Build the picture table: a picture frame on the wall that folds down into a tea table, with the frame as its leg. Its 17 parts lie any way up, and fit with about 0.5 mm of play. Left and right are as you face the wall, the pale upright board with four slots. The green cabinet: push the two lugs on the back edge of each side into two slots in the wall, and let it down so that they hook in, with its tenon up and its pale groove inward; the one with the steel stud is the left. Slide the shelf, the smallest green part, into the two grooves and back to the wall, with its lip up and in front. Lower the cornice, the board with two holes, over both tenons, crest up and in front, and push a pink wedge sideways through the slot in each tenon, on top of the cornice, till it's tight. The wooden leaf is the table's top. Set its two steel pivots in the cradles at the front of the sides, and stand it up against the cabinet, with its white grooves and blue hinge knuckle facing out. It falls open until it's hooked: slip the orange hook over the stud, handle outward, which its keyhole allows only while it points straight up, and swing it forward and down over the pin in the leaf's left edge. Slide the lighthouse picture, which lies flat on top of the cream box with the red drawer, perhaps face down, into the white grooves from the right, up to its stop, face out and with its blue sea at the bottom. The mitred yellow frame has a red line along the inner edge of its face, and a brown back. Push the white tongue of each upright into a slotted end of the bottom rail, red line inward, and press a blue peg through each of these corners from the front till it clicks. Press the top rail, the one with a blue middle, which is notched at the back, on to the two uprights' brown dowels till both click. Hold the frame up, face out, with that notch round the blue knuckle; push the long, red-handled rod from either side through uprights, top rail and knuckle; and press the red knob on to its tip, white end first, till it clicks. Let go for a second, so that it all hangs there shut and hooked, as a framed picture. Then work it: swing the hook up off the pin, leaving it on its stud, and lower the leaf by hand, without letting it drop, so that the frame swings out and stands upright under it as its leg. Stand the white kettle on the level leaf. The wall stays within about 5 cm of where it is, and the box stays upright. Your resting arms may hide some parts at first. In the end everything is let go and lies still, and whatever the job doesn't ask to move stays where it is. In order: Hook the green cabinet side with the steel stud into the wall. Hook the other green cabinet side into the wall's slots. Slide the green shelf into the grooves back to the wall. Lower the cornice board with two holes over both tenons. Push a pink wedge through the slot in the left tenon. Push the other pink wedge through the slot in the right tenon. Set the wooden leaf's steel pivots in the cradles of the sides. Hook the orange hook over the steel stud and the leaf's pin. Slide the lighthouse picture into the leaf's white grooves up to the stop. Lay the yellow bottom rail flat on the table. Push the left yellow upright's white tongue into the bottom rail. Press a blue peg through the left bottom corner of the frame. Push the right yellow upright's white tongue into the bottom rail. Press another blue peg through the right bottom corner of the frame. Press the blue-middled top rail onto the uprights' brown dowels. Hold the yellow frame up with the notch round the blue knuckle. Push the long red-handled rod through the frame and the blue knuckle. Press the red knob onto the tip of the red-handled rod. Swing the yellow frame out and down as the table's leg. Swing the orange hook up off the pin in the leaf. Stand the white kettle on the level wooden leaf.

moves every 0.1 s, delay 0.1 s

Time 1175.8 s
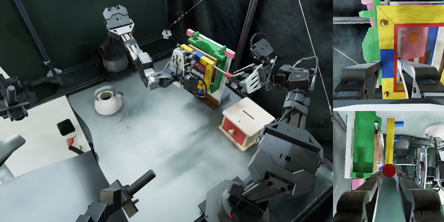C549 R554624400440545566427503432018 L527626431572506569504400503025

R498498506
R500498503
R501499502
R501498502
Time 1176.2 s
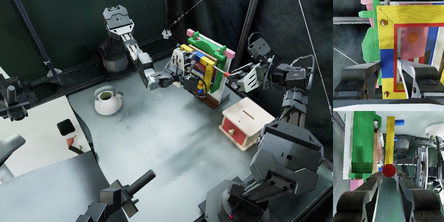C549 R553625401440546566427503432018 L527627431572506569504400503025

R501499502
R501499502
R502499502
R502499502
R501498502
R501498501
R501498502
R501498502
R501498501
R501498502
R501498501
R502498501
R502498501
R501498502
R502498501
R498498505
R494498508
R491498510
R491499511
R490498512
R489498511
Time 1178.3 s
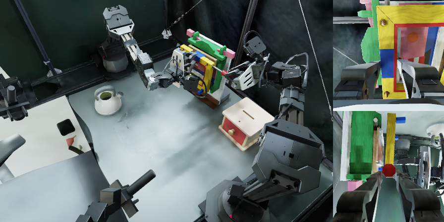C549 R550625405441546566427503432018 L527627431572506569505400503025

R489498511
R488498511
R488498511
R489498509
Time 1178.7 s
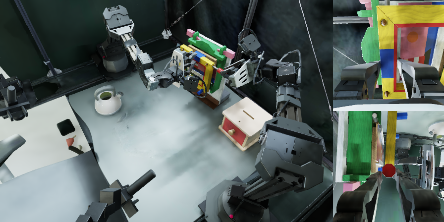C549 R547625408441546567426503433018 L527627431572506569505400503025

R490498507
R490498506
R490498507
R491498505
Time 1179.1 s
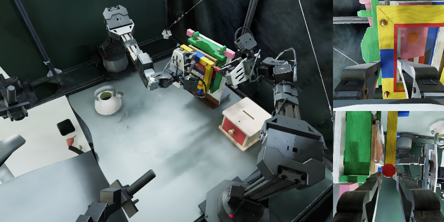C549 R545625410441546567426503433018 L527627431572506569505400503025

R490498505
R490499505
R492498505
R493498503
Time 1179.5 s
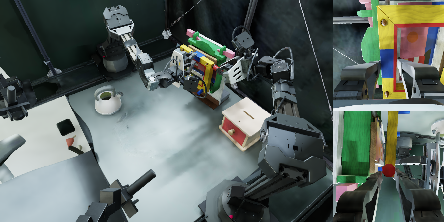C549 R544625412442546567426503433018 L527627431572506569505400503025

R494498502
R494497501
R495498501
R495498501
R496498501
R495498500
R495497500
R495499500
R495498500
R495498500
R495499500
R495498500
R495498500
R495499500
R495498500
R495498500
R496498501
R496499501 L500501499
R496500500 L500503500
R496501500 L501503500
R497502501 L500503500
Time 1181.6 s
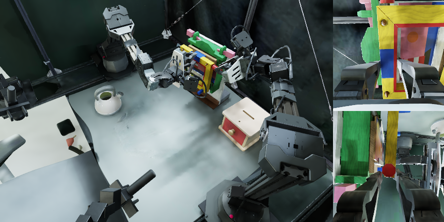C549 R544625412441546567426504433018 L527627431572506569505400503025

R497502500 L500503500
R497503500 L500503500
R497502500 L500503500
R497502500 L500503500
R498501500 L500503500
R498501500 L500503500
R497502499 L500503500
R497502499 L500503500
R497502500 L500503500
R497502499 L500503500
R497502500 L500503500
R498502500 L500503500
R498502500 L500503500
R497502499 L500503499
R498502499 L500503499
R498502499 L500502500
R498502500 L501500500
R497502500 L500500500500500500532
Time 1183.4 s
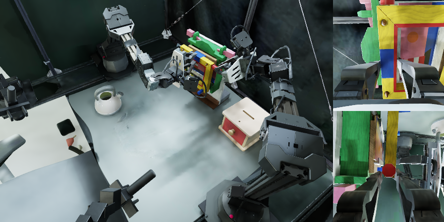C549 R543625412441545567426504433018 L527627431572506569505400503025

R498502500 L500500500500500500532
L500501499500500500526
L494502494499501501507
L491503489
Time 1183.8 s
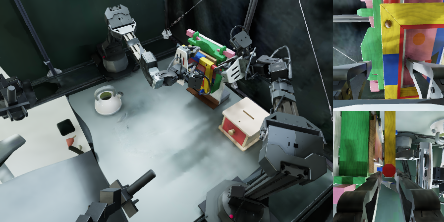C549 R543625412441545567426503432018 L530626435570504571503400503056

L489503487499503501500
L490503488
L490503488
L489504488500503501500
L489504488499503502500
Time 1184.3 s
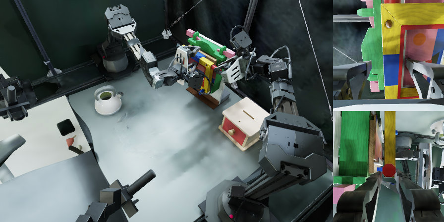C549 R543626412441546567427504432018 L530626434571504571503400502056

L489504488499502502500
L489504488499503502500
L489504488499503502500
L483503482499503502500
L475503476499503502500
L470503469499504502500
L468505466500504502500
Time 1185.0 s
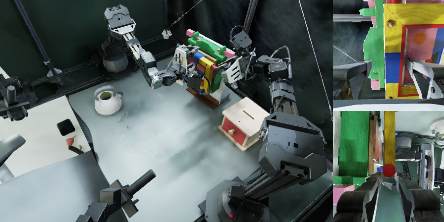C549 R543626412441546566427504432018 L527625432571504570502400503056

L474505472500504502500
L477505476500503502500
L478505478500503502500
L478505478500503502500
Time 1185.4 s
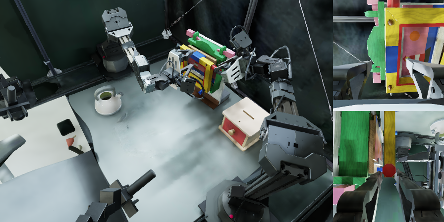C549 R543626412441546566427504432018 L523625427572503570502400503056

L479505479500504503500
L481505481500504503500
L484505484500503503500
L486506486500503503500
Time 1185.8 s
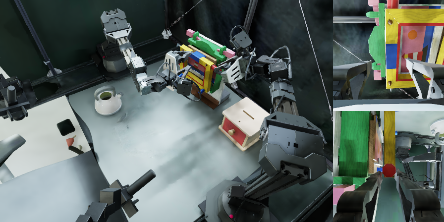C549 R543626412441546566427504432018 L521625425572504569502400503056

L489506490500502502500
L491505492500501502500
L492505494
L494505495499500502500
L494505495
L492505494
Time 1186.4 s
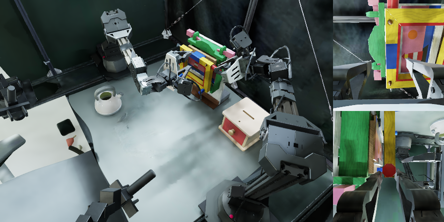C549 R543626412441546566427504432018 L521625426571504570502400503056

L491505491
L489505491500502502500
L490506490500502502500
L489505491500502502500
L489505490500502502500
L490506490500502503500
L490506490500502503500
L489505491500502502500
L489505491
L490506490500502502500
L490505490500502502500
L489505490500502502500
L490506490500502502500
L495499494493503507500
L499492498486504510500
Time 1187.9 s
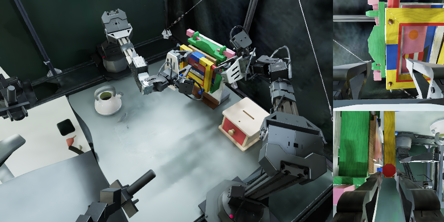C549 R543626412441546566427504432018 L522626426571506570504400504056

L503483501479505512500
L503476503476506511500
L501474500476507510500
L499474497476509510500
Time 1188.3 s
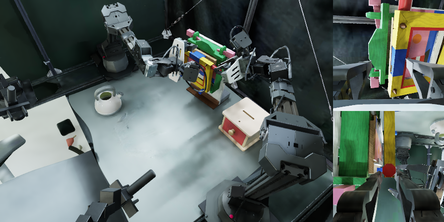C549 R543626412441546566427504432018 L527620430572530563516405527056

L497472494476510509500
L496471492476511507500
L496467492476512506500
L495466492476513505500
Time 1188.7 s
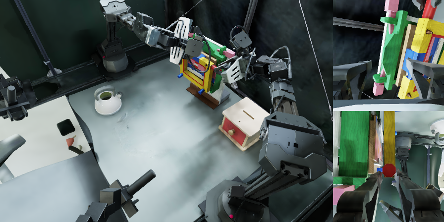C549 R543626412441546566427504432018 L529610431573550546526417549056

L495463494476513504496
L495462495476513503500
L498463506476512503495
L502464517475511503500
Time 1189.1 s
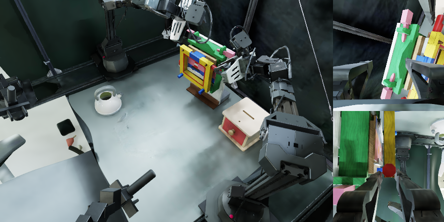C549 R543626412441546566427504432018 L531597435576561523533433566051

L504480524481506504500
L504496525488502506500
L503510521494502507500
L499511507496504506500
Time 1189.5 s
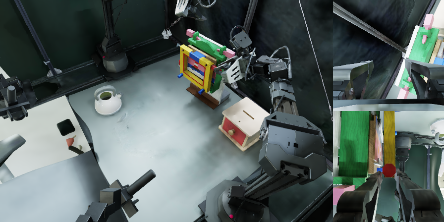C549 R543626412441546566427504432018 L535591450573566514534447577050

L499515507498502506500
L499522510499501508500
L501526515500499509500
L499521509499500507500
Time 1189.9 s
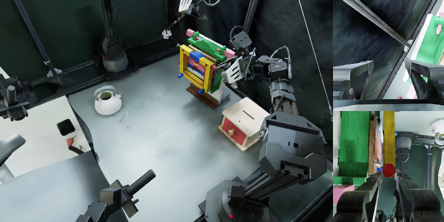C549 R543626412441546566427504432018 L538596460568571517533449580050

L498521509499500507495
L496522511499500507495
L497526517499499509500
L497520509499500507500
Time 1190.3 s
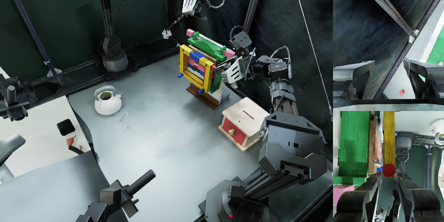C549 R543626412441546566427504432018 L539603471562575522530451582046

L496522508498500508500
L494526507498500509500
L494530513498499510500
L495524507498500508500
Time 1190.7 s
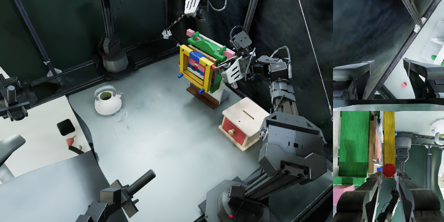C549 R543626412441546566427504432018 L539610481554580526528454584046

L494525505497500508500
L492529505497500510500
L492535509497499512500
L494526504497500509500
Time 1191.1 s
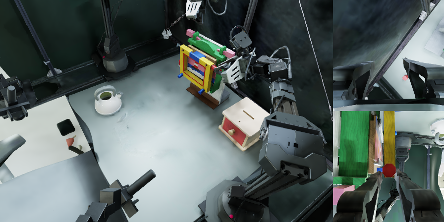C549 R543626412441546566427504432018 L538618489545585528526457586046

L493527500496501509500
L492530498496501510500
L491534499496500512500
L492535502496500512500
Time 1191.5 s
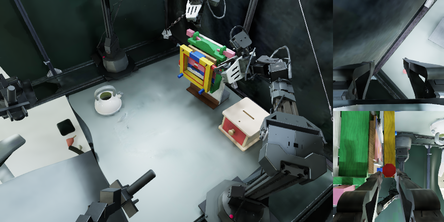C549 R543626412441546566427504432018 L536625496536589528525462589046

L491541501495500514500
L489545499494499516500
L488547498494499516500
L491536493495501512500
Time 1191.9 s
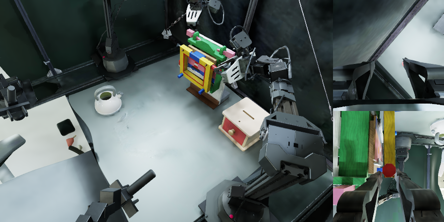C549 R543626412441546566427504432018 L533637502522594527524469592046

L490536491494501513500
L488540491493500515500
L486545492492499517500
L484545493491498517500
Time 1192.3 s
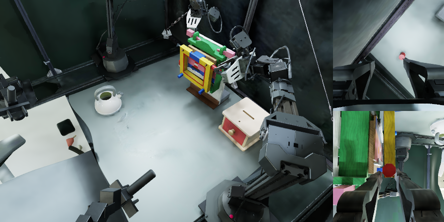C549 R543626412441546566427504432018 L530647506508597523523476594046

L483545492490499517500
L483544491491499516500
L482543489490499515500
L481544488490498515500
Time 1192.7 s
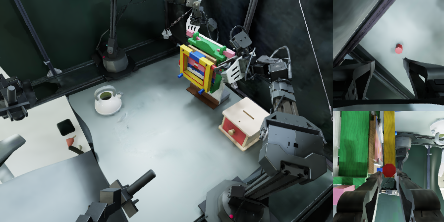C549 R543626412441546566427504432018 L525661509491598515519487597046

L482543489490498514500
L487533487492500511500
L492529485494502507500
L494527482495503504500
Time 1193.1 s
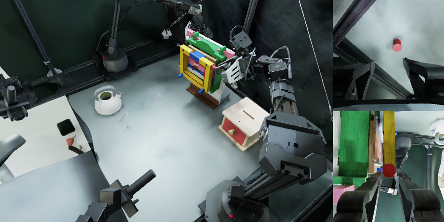C549 R543626412441546566427504432018 L521671511479597508515495599046

L495526482495503503500
L496523481496503503500
L496520482496503503500
L496518483496503503500
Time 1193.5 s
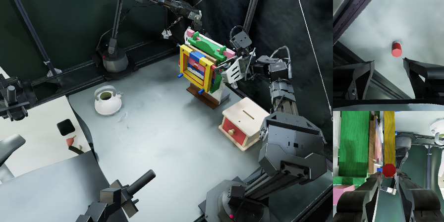C549 R543626412441546566427504432018 L520678511478597507515496599046

L497516482496503503500
L496515483496503503500
L495515483496503503500
L496515483496503503500
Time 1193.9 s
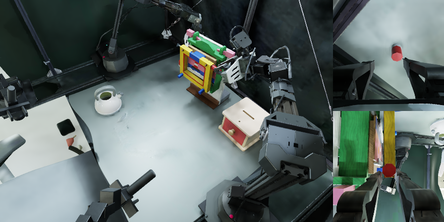C549 R543626412441546566427504432018 L520681511478597507515496599046

L496512483496503503500
L496509482496503503500
L496507482497503502500
L497506482497503502500
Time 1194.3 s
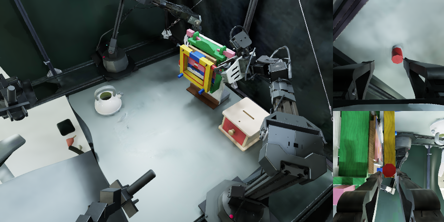C549 R543626412441546566427504432018 L520683511477597507515497599046

L497506482496503502500
L497505482496503502500
L496505482496503503500
L497505482497503502500
L497505482497503502500
L497505482496503502500
L496505482496503503500
L496505482497503503500
L496505483497503503500
L497506482496503502500
L498505482496503502500
L497505482496503502500
L497505482497503502500
L495511479496504503500
L493516474495504504500
L492518473495505504500
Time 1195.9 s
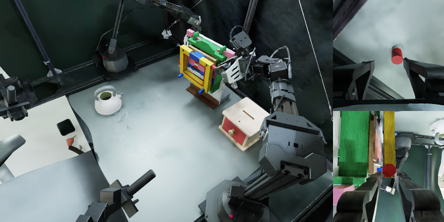C549 R543626412441546566427504432018 L519684511477597506515497599046

L492517472495505504500
L494512474495505503500
L495508476496505503500
L496506478496504502500
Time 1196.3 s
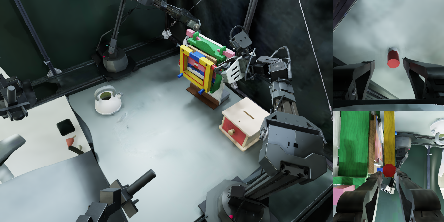C549 R543626412441546566427504432018 L518687509476597505515499599046

L496505479496504502500
L499501485498503501500
L501496492499502501500
L501496490
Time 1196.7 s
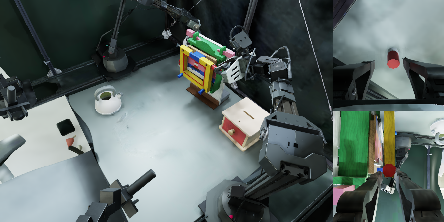C549 R543626412441546566427504432018 L518687510476597506516498599046

L501497487498502500500
L501499484497503500500
L501498483497503500500
L501499483497503500500
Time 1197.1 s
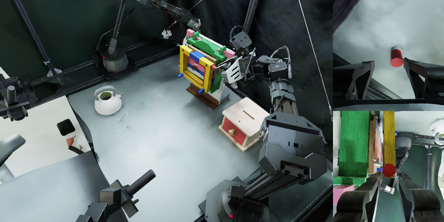C549 R543626412441546566427504432018 L518687511475597506516497599046

L501499483497503500500
L501499483497503500500
L500499483497502500500
L501499483497502500500
L500499485497502500500
L501499486497502500500
L501499486498503500500
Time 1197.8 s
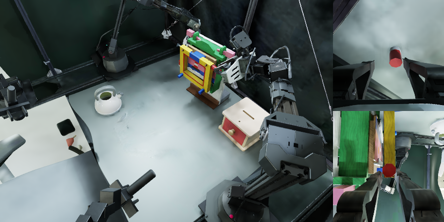C549 R543626412441546566427504432018 L518687510475597505515498599046

L501499487498503500500
L501499487498503500500
L501499486498502500500
L500499487498503500500
L501499487498502500500
L501499486498502500500
L501499486498503500500
L500499487498503500500
L501499486498503500500
L500499486498502500500
L500498482497503500500
L500498479497504500500
L500498476496504500500
L500498476496505501500
L499497479497504501500
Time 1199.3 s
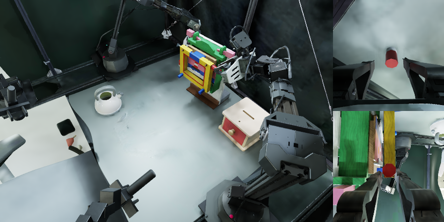C549 R543626412441546566427504432018 L518687508475597504516500599046

L500497482497504500500
L501498484497503500500
L501498485498503500500
L501498486498503500500
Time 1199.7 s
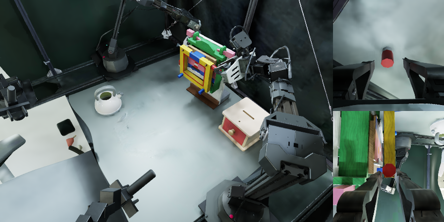C549 R543626412441546566427504432018 L518686507475597504517500599046

L501498489498502499500
L501498491
L501499492
L500498492
L500499491
L500499490
L501498490
L500498490
L500499490
L500499490
L501498490
L500498490
L500498490
L500498490
L500498490
L501498490
L500498490
L500498490
L500499490
L500498490
L500499490
L498504491
L497508491
L495511491
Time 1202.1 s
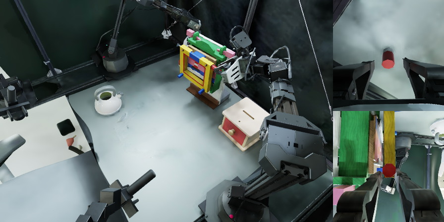C549 R543626412441546566427504432018 L518687507476597504517500599046

L495512491
L495511491
L494511491499502502500
L493513490499502503500
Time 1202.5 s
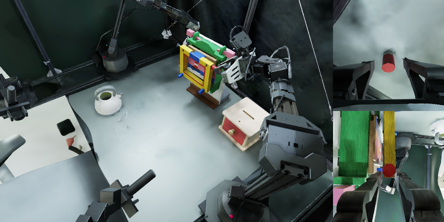C549 R543626412441546566427504432018 L518689508477597504517500598046

L493514490498502503500
L493513490498501502500
L494510490
L495508489498501503500
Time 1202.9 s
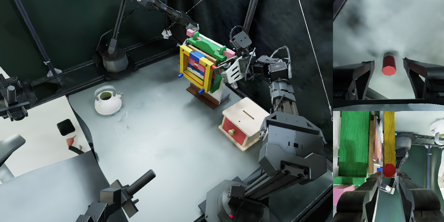C549 R543626412441546566427504432018 L518692508478597505518499598046

L495506490498501503500
L496505489498501502500
L497505490
L496504490498501502500
L496504490498501502500
L496504490498501502500
L496504490498501502500
L496504490498501502500
L496504490
L496505490498501502500
L496504490498501502500
L494506489498501503500
L492508488498501504500
L491510488498501504500
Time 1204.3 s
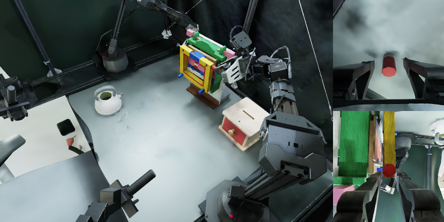C549 R543626412441546566427504432018 L517692508477597505518500598046

L492508488498501504500
L493507488498501503500
L494506488498501503500
L495505488498501503500
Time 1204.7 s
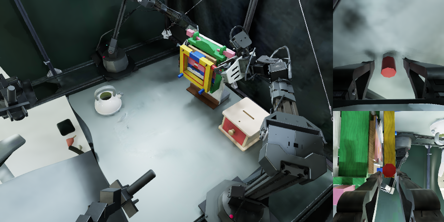C549 R543626412441546566427504432018 L516693508475597505518500598046

L497503490498501502500
L501500491499501500500
L500500491
L500501490
L500501490
L500500490
L500500490
L500501489
L500501489
L500500489
L500501490
L500501490
L500500490
L500501489
L500501489
L500500489
L499501489
L500500490
L500500490498501500460
L500501490498501500460
L500501489498501500469
L499500489498501501479
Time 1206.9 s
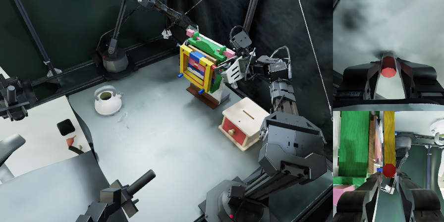C549 R543626412441546566427504432018 L517693508476597505518500598022

L499500489498501501479
L499500489498501500479
L500501489
L499500489
L499500489
L500500489
L500500489
L499500489
L499500489
L500500489
L499500491
L499500491
L500500491
L500500491
L500500491
L499500491
L499500491
L499500491
L500500491
L499500491
L499500491
L500500491
L499500491
L500487494
L500475496
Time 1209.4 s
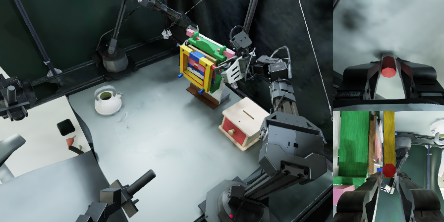C549 R543626412441546566427504432018 L516693507475597504517500599022

L497466492496500500490
L494464487492499499490
L489471475485499498490
L486477467480499496490
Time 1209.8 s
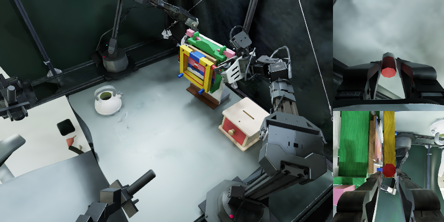C549 R543626412441546566427504432018 L515681504476597496516508598022

L487488475485499498490
L487490472484499498490
L486487467481499497490
L489490474485499497490
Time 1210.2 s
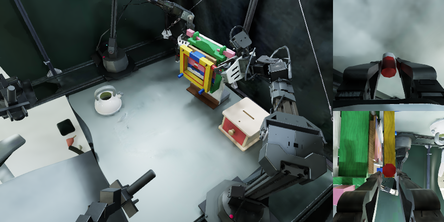C549 R543626412441546566427504432018 L510676494481595476515527595022

L489487473484498497490
L487484468481498496490
L487479464478497494490
L489476463477497492490
